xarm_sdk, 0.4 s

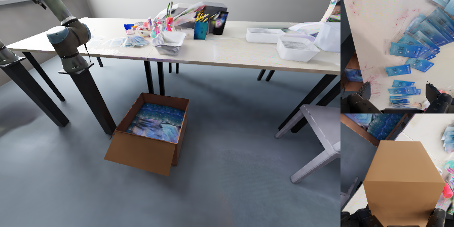R 201 -740 455, 33 -46 -82, 81 58 0, 75. L 416 94 274, 3 -57 -82, 100 6 0, 88. Camera -739 -1131 450, 68 15 -72, 20 -98 -2
right.set_servo_cartesian([201.4, -740.3, 454.6, -179.9, 34.6, 125.6])
right.set_gripper_position(732)
left.set_servo_cartesian([416.0, 93.5, 274.2, -179.8, 35.1, 93.5])
left.set_gripper_position(850)

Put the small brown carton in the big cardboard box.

right.set_servo_cartesian([189.7, -744.2, 459.0, -179.4, 34.9, 123.3])
right.set_gripper_position(342)
left.set_servo_cartesian([415.8, 93.6, 274.1, -179.8, 35.2, 93.5])
left.set_gripper_position(847)
